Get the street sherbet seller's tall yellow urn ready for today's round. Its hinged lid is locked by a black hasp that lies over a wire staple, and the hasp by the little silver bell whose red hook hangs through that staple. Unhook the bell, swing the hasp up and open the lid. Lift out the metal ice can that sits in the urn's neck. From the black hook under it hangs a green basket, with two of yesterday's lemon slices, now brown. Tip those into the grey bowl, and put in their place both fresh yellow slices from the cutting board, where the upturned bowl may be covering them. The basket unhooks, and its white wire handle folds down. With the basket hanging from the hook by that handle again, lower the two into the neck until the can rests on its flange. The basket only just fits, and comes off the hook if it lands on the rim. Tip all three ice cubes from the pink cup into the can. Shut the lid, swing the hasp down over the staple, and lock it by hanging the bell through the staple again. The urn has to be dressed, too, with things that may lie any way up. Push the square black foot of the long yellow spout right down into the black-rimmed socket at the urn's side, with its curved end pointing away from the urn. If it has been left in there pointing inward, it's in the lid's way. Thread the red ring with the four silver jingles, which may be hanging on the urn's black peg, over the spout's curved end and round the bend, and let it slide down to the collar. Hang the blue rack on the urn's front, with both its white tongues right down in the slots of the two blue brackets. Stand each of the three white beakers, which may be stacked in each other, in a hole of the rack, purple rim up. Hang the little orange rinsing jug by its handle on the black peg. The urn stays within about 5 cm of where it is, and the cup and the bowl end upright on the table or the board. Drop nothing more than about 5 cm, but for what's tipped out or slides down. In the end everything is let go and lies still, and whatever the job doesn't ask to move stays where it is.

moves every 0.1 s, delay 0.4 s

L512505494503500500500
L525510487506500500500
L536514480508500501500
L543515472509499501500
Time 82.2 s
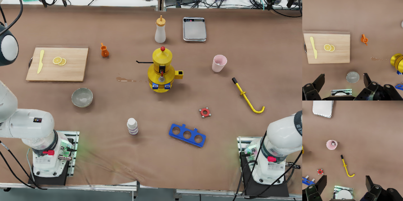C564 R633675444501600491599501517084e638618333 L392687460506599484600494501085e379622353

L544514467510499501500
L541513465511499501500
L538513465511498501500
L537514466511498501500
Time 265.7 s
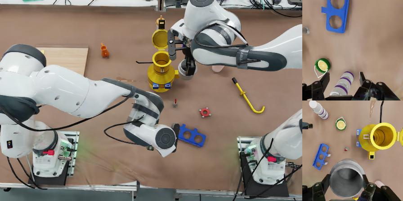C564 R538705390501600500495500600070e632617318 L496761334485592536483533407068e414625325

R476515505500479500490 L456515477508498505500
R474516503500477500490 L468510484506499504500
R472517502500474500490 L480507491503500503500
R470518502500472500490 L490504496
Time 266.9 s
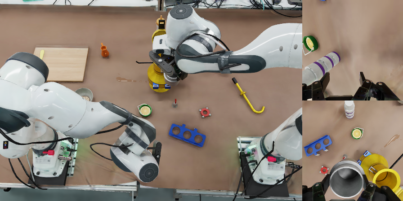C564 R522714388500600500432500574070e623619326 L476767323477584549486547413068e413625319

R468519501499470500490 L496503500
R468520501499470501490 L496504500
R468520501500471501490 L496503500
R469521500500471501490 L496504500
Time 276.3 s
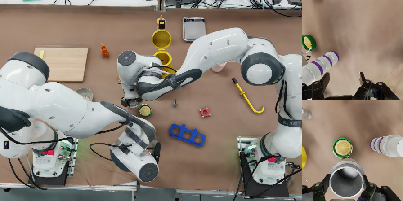C564 R475761378499600499444499417070e588652362 L475768322476584549485546413068e414626319

R501498500
R501498500
R501498500
R502498501
R502498501
R502498501
R502498501
R502498500
R502498500
R502498500
R502497501
R502497501
R502497501
R502497501
R502497501
R502497501
R502498501
R502498501
R502499500
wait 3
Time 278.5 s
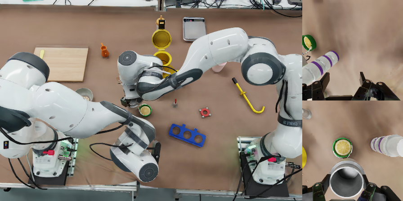C564 R475761378498600499444499417070e588652362 L475768322476584549485546413068e414626319

hold
R505500499
R509500498
R512499497
R515498496
R516497495
R516497494
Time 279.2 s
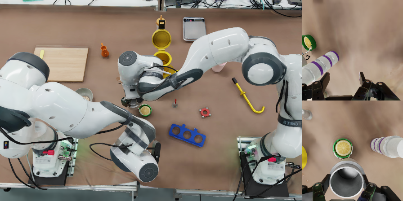C564 R476761378499600500444499417070e589651362 L475768322476584549485546413068e414626319

R511497494e510494503
R507498495e507497504
R502498497
hold
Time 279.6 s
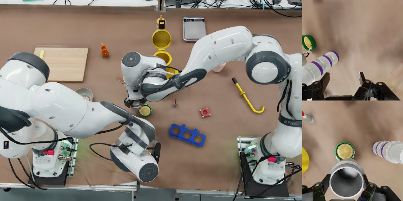C564 R479761378499600500444500417070e591649362 L475768322476584549485546413068e414626319

R498492500
R497485500
R500479499
R504475499
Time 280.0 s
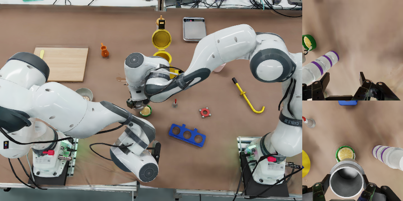C564 R482761376499600500444499417070e594647362 L475768322476584549485546413068e414626319

R511475498
R517478495
R522482493
R525485491498500498490e521483497
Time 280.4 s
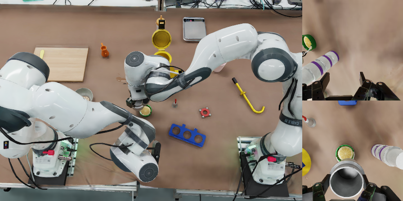C564 R481758376498600501444499417070e595646362 L475768322476584549485546413068e414626319

R526487491e521484498
R525488491
R517484495
R509478497
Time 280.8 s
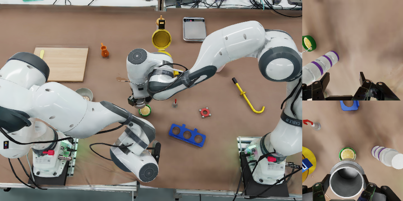C564 R485752376498600502444500417070e598642361 L475768322476584549485546413068e414626319

R501472497
R497468497
R496466498
R495465499e506496499
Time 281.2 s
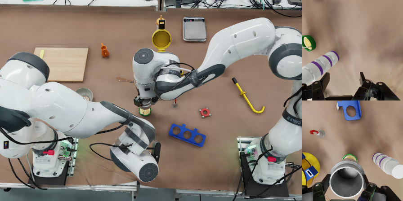C564 R491750374499600501445501417070e604638360 L475768322476584549485546413068e414626319

R495472500497499500490e504499502
R494479500496499500490
R494486501497500500490
R494489501497499500490
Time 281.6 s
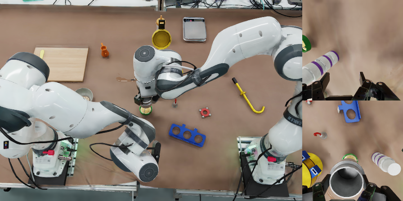C564 R492744374499600503444502417070e605635358 L475768322476584549485546413068e414626319

R493490500497499500490
R493490500497499500490
R493489500497499500490
R493489500497499500490
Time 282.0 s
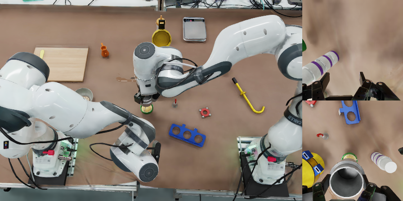C564 R492741374499600502444502417070e607634358 L475768322476584549485546413068e414626319

R493489500497499500490
R493489500497499500490
R493489500497499500490
R493491500497499500490
R494494499497499500490
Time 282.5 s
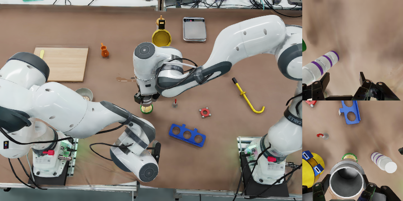C564 R492741374499600502444502417070e607634358 L475768322476584549485546413068e414626319

R495498498
R496502497
R497503496
R497503496
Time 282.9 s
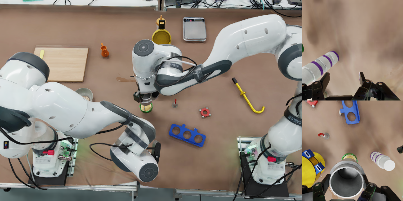C564 R492738374499600502444501417070e607634358 L475768322476584549485546413068e414626319

R497503496
R497503496
R497503496
R497503497
R496503498
R496503498
R497502499
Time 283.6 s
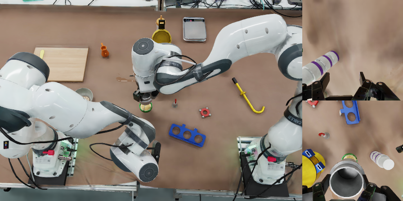C564 R491737374499600501444501417070e607634358 L475768322476584549485546413068e414626319

R497501500
R498501501
R498500501
R509481505500506500490
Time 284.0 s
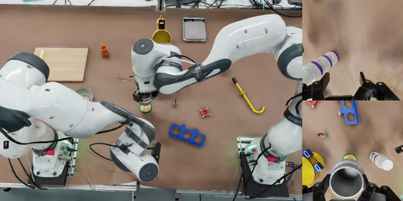C564 R491738374499600500445500417070e607635358 L475768322476584549485546413068e414626319

R519462509500512500490
R530444515501517500490
R539432521503521500490
R545428523506522499490
R548430522507523498490
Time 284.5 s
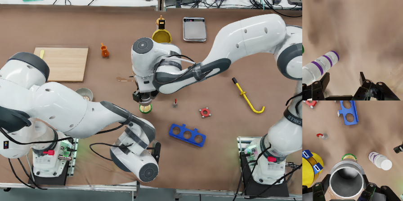C564 R491737373499600498443498418070e608634357 L475768322476584549485546413068e414626319

R550435521508523497490
R550439521508523497490
R550441523508523497490
R550440524508522497490
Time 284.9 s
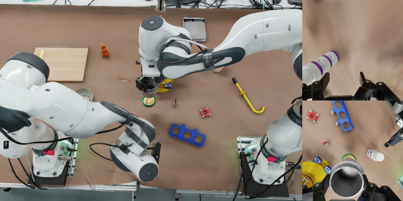C564 R498717377497600493430493429071e615627350 L475768322476584549485546413068e414626319

R548438528508523497490
R546434530507523498490
R531447539506523499490
R517461547505522499490
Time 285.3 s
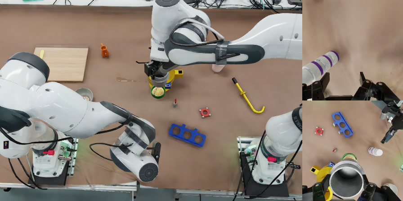C564 R509698379497600494417494445071e620620332 L475768322476584549485546413068e414626319

R505477549503521500490
R496489554502519500490
R488495556500518500490
R482498557498517501490
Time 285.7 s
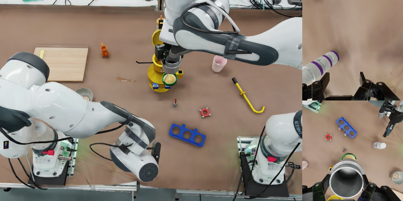C564 R520681385499600498408498461071e620619320 L475768322476584549485546413068e414626319

R483500543497513502490
R480502542497513503490
R481502544499513501490
R482500545501514500490
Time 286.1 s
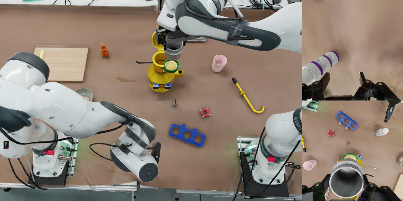C564 R521677398501600503403502477071e621620330 L475768322476584549485546413068e414626319

R484499538501512500490
R486506532501511500490
R490511527502509500490
R492513523503508499490
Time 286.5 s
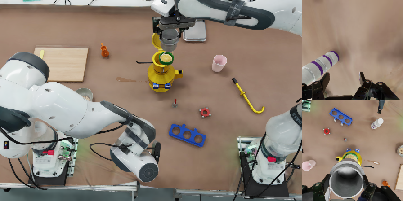C564 R517677410499600500401499487071e620625349 L475768322476584549485546413068e414626319

R495510519503507499490
R496509515504506499490
R497509513504505500490
R497509512504504500490
